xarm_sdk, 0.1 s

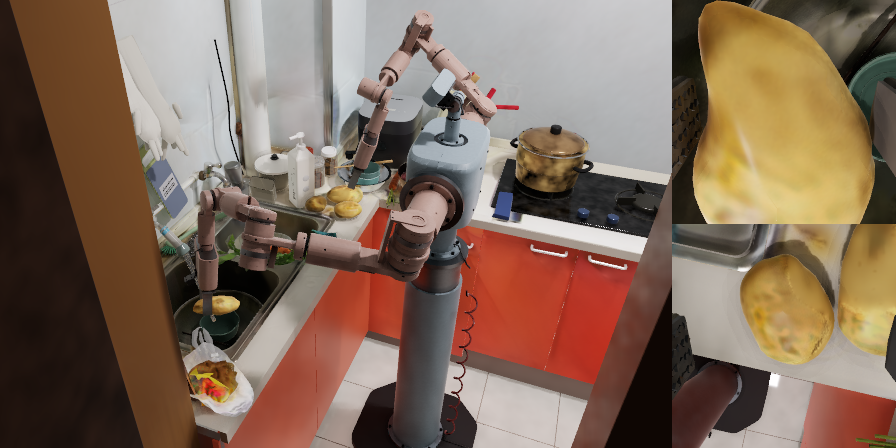R 365 -244 350, 30 7 -95, 23 -97 0, 82. L 580 403 232, 2 20 -98, 64 -75 -14, 69. Camera -250 1457 1394, 31 -77 -56, -93 -37 0
right.set_servo_cartesian([364.9, -243.8, 350.2, -179.8, -18.2, 13.1])
right.set_gripper_position(846)
left.set_servo_cartesian([580.1, 403.0, 231.8, -171.7, -8.4, 39.1])
left.set_gripper_position(711)

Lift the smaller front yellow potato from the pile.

right.set_servo_cartesian([364.5, -243.7, 350.0, -179.8, -18.3, 13.1])
right.set_gripper_position(850)
left.set_servo_cartesian([582.0, 411.1, 167.8, -170.7, -8.6, 38.5])
left.set_gripper_position(463)
